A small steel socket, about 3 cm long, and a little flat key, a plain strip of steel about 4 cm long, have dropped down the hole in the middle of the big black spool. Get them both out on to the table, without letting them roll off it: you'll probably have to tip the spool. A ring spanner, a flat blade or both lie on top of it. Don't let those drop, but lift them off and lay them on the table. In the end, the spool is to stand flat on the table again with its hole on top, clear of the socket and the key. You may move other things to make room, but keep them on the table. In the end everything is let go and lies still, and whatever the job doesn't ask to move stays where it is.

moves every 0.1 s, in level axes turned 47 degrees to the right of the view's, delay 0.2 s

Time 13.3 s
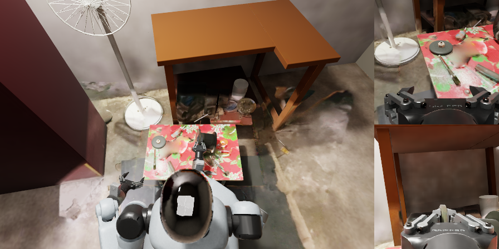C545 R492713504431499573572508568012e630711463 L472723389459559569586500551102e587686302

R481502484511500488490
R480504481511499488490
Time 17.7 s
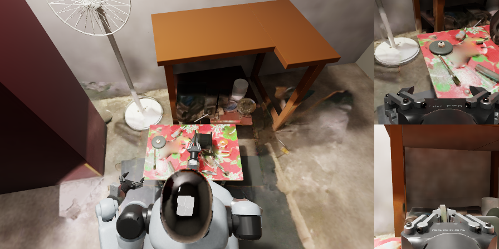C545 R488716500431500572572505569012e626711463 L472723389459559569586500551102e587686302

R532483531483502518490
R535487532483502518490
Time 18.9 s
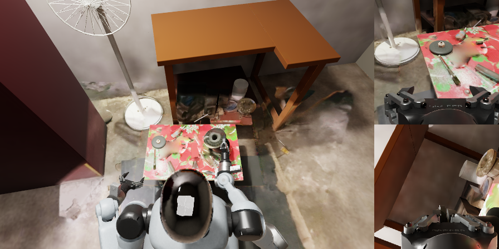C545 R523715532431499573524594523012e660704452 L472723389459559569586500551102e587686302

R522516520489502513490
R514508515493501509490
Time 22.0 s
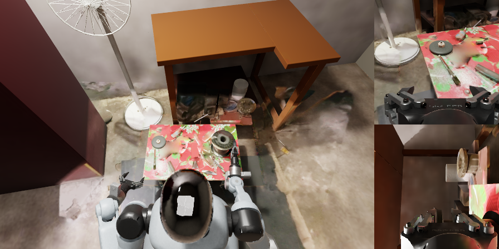C545 R534726541433500575500600500029e662706441 L472723389459559569586500551102e587686302

R533490474
R530487476
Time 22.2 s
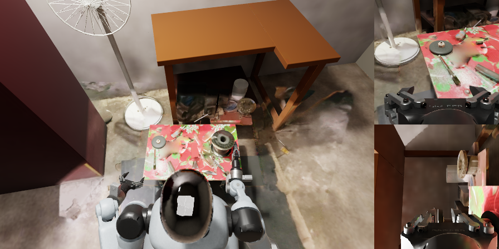C545 R541725537433500575500600500029e667702438 L472723389459559569586500551102e587686302

R520487482500498501505e519484480
R511490487500498501505e511490484
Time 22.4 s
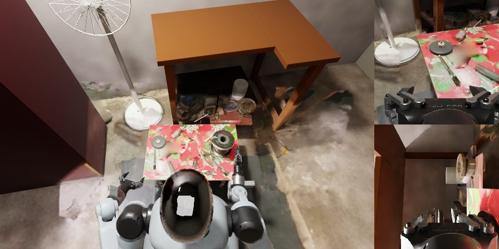C545 R548724532433500575500600500029e674698434 L472723389459559569586500551102e587686302

R504492494
R498493495
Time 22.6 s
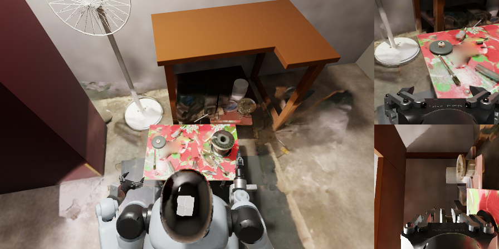C545 R552723529433501574500600499032e677695430 L472723389459559569586500551102e587686302

R496494496
R496494497
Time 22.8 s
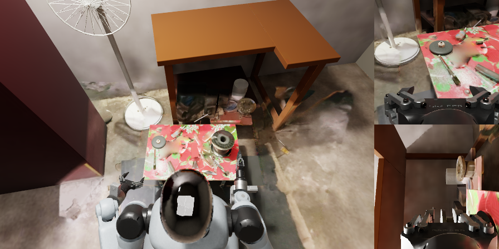C545 R554723529433501574500600499034e678694429 L472723389459559569586500551102e587686302

R496494497
R496494497
R496494497
R497495497
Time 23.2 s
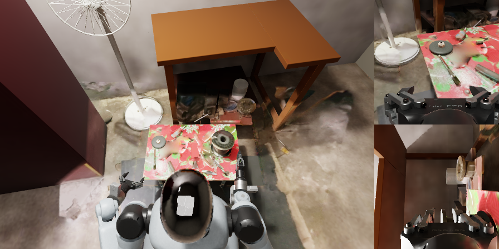C545 R553722529433501574500600499034e678694429 L472723389459559569586500551102e587686302

R498497498
R499499499
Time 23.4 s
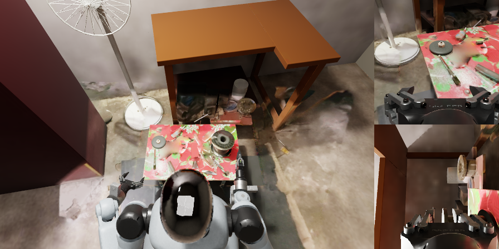C545 R553722528433500574499600500034e678694429 L472723389459559569586500551102e587686302

hold
hold
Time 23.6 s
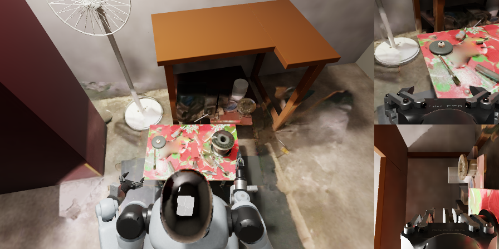C545 R553721528432500574499600500034e678694429 L472723389459559569586500551102e587686302

hold
hold
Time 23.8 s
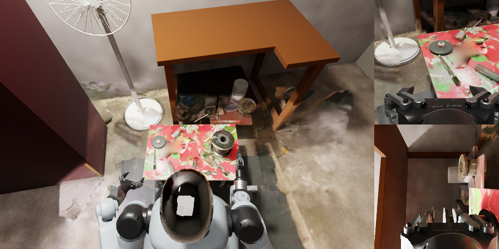C545 R553721528432499574499600500034e678694429 L472723389459559569586500551102e587686302

hold
hold
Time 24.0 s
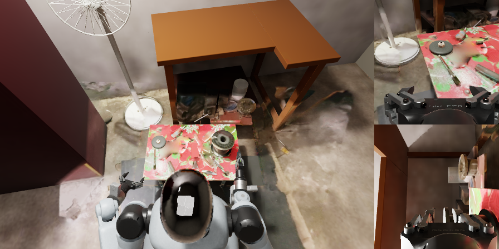C545 R553721528432499574499600500034e678694429 L472723389459559569586500551102e587686302

hold
hold
